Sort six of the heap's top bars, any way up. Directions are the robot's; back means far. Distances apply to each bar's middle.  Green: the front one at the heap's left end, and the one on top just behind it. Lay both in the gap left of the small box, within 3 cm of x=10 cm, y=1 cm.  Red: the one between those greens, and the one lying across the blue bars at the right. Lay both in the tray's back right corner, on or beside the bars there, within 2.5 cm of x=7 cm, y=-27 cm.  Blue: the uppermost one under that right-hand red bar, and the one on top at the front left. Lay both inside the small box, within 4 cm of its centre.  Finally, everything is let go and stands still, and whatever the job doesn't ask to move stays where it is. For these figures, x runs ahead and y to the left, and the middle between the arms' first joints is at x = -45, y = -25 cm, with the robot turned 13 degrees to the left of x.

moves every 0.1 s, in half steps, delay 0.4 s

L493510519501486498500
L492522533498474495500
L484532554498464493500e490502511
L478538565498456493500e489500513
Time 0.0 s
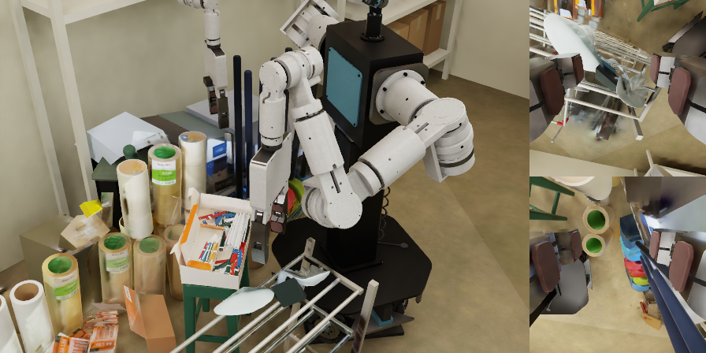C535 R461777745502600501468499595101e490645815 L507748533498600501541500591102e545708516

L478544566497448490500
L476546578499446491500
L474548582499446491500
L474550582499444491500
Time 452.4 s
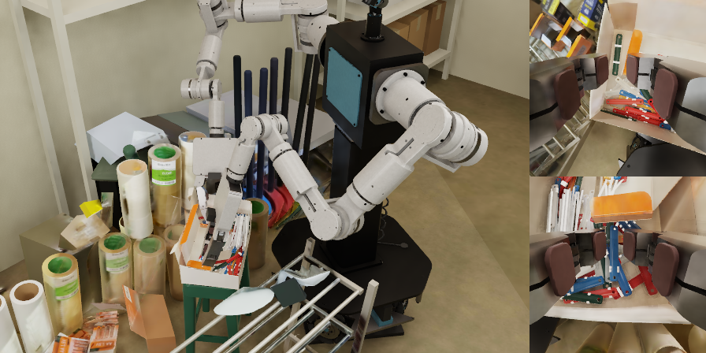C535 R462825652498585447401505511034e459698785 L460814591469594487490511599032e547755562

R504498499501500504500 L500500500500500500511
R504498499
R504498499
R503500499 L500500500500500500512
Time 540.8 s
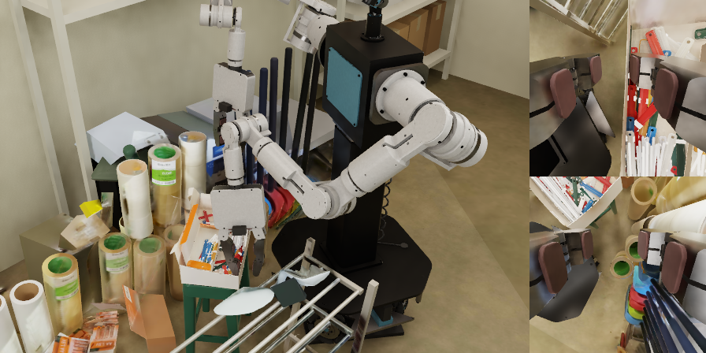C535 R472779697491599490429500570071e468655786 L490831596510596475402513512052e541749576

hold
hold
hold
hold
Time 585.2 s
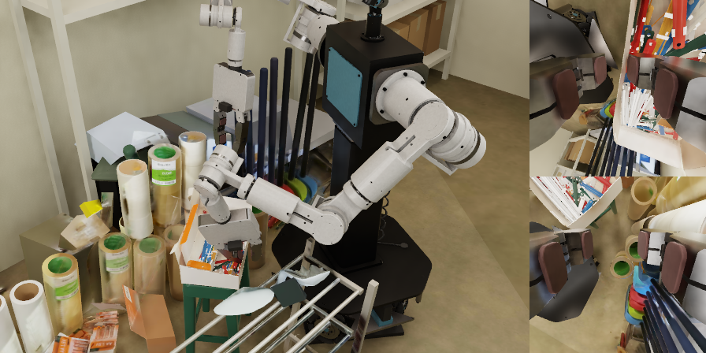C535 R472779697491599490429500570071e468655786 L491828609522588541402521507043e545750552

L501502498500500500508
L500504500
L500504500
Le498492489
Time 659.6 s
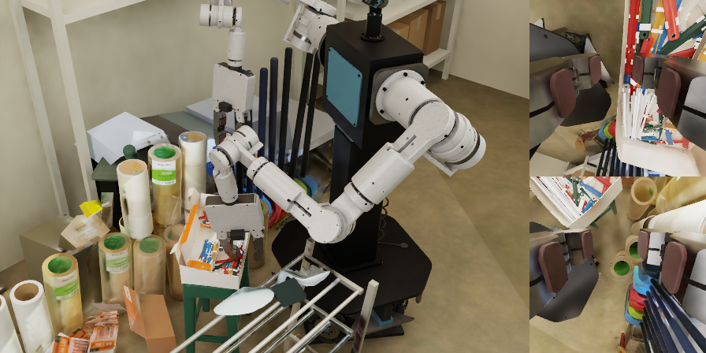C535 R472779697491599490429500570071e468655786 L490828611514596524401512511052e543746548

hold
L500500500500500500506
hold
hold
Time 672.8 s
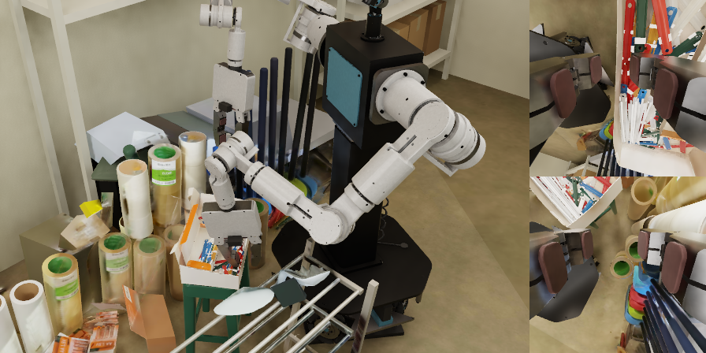C535 R472779697491599490429500570071e468655786 L488830606515596525402512513052e544746547

hold
hold
hold
hold
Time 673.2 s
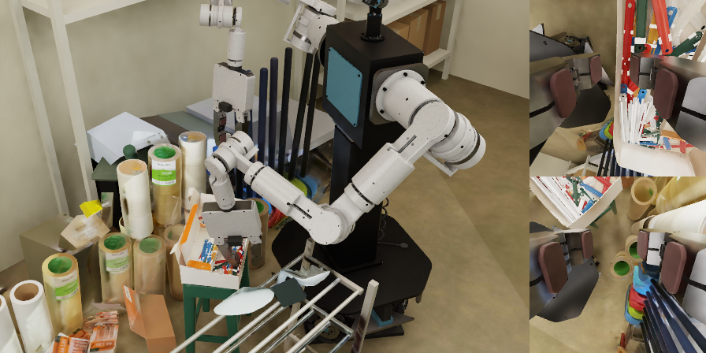C535 R472779697491599490429500570070e468655786 L488830606515596525402512513052e544746547

hold
hold
hold
hold
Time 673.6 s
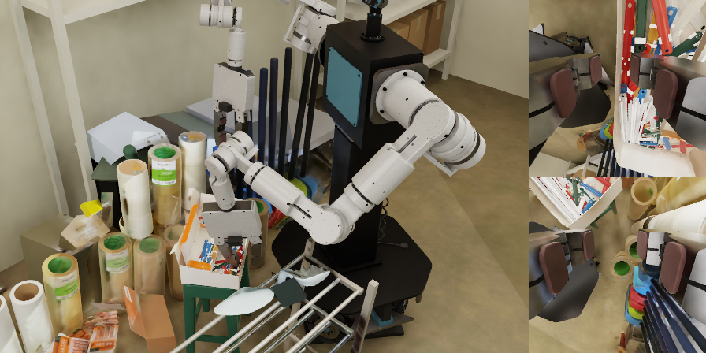C535 R472779697491599490429500570070e468655786 L488830606515596525402512513052e544746547

hold
hold
hold
hold
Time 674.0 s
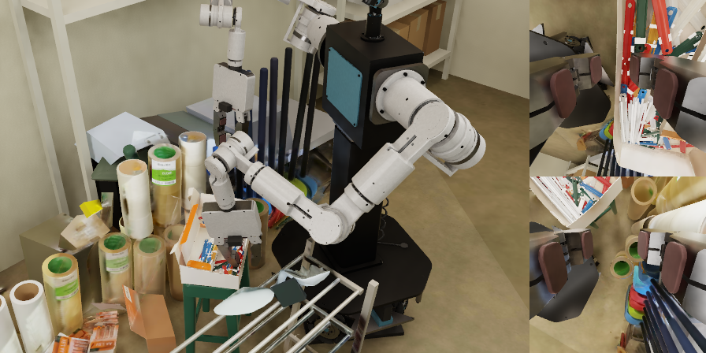C535 R472779697491599490429500570071e468655786 L488830606515596525402512513052e544746547

hold
hold
hold
hold
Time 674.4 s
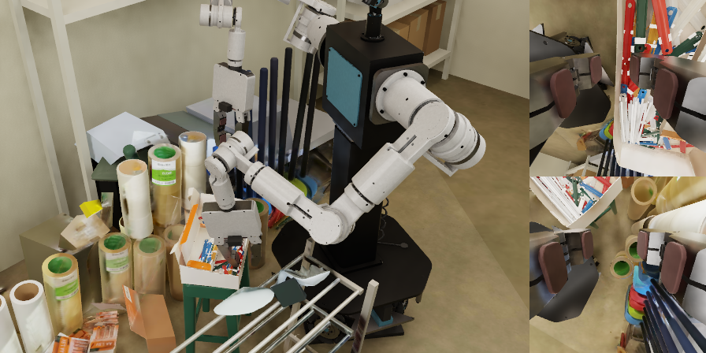C535 R472779697491599490429500570070e468655786 L488830606515596525402512513052e544746547

hold
hold
hold
hold
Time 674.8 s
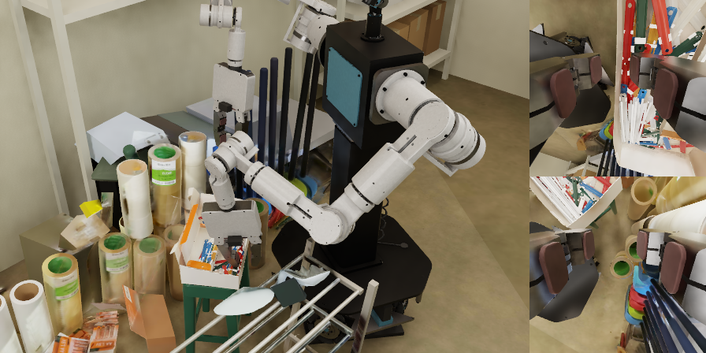C535 R472779697491599490429500570070e468655786 L488830606515596525402512513052e544746547

hold
hold
hold
hold
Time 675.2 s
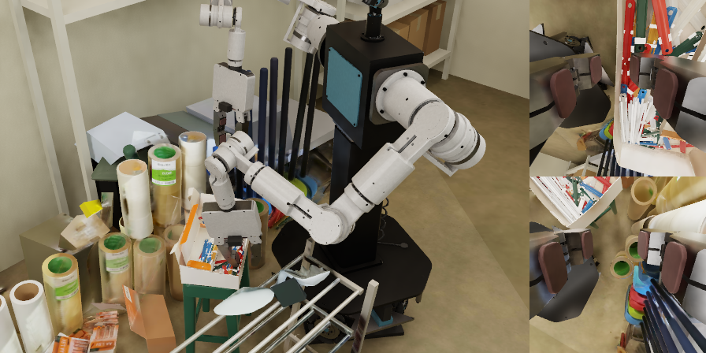C535 R472779697491599490429500570071e468655786 L488830606515596525402512513052e544746547

hold
hold
hold
hold
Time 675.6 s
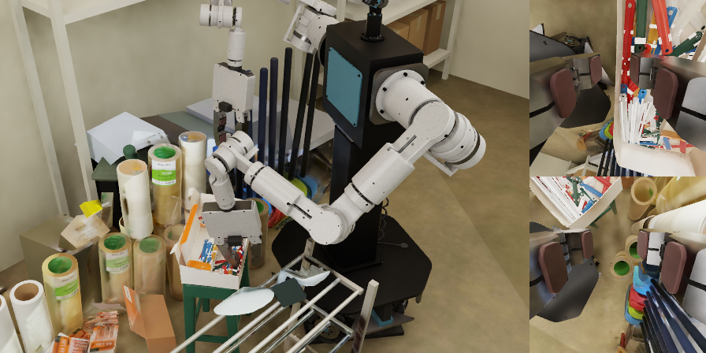C535 R472779697491599490429500570070e468655786 L488830606515596525402512513052e544746547

hold
hold
hold
hold
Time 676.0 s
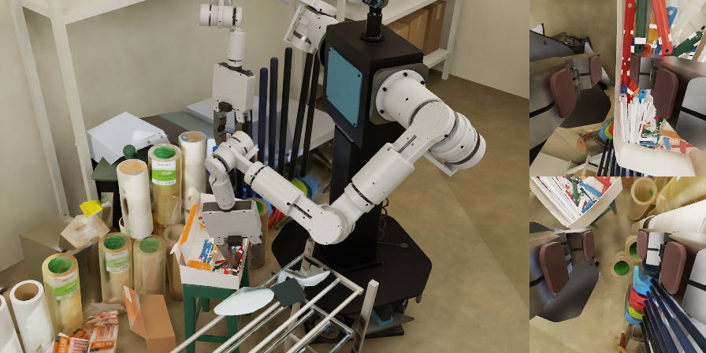C535 R472779697491599490429500570070e468655786 L488830606515596525402512513052e544746547

hold
hold
hold
hold
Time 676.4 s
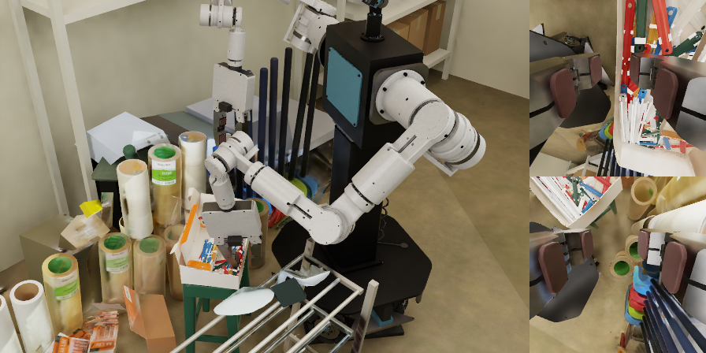C535 R472779697491599490429500570071e468655786 L488830606515596525402512513052e544746547

L500484494
L499470491
L498464487
L500464483
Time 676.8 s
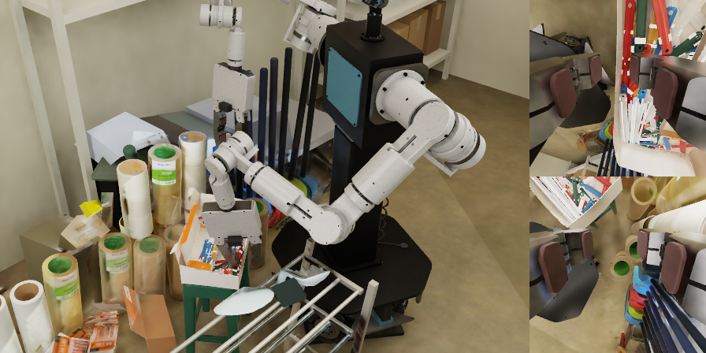C535 R472779697491599490429500570070e468655786 L488830606515596525402512513052e544746547

L501468479
L503470475
L502472471
L500474470
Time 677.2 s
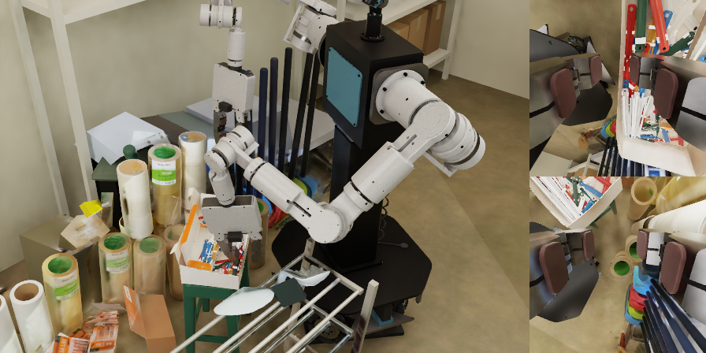C535 R472779697491599490429500570070e468655786 L489824605515596525402512513052e543744546

L498486482
L498498493
hold
hold
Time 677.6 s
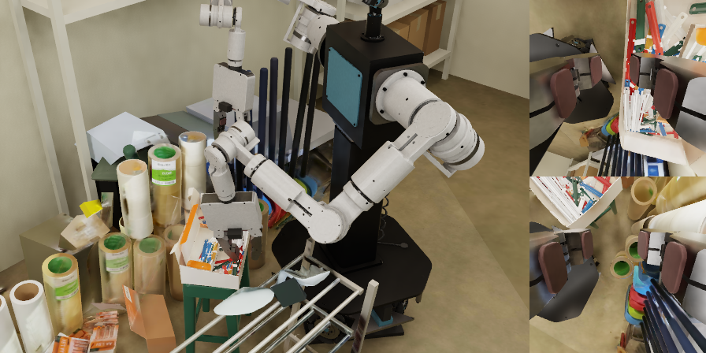C535 R472779697491599490429500570071e468655786 L489817600515596525402512513052e543742543

hold
hold
hold
hold
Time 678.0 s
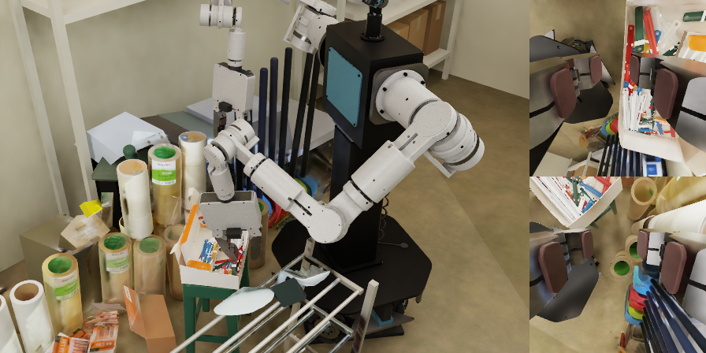C535 R472779697491599490429500570070e468655786 L488816598514596525401512512052e542741542

hold
hold
hold
hold
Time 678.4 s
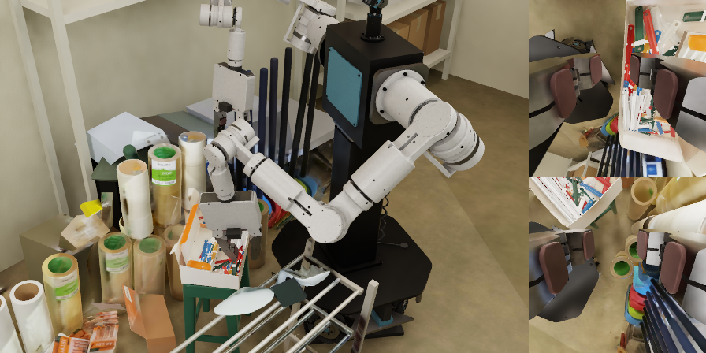C535 R472779697491599490429500570070e468655786 L488816598514596525401512512052e542741542

hold
hold
hold
hold
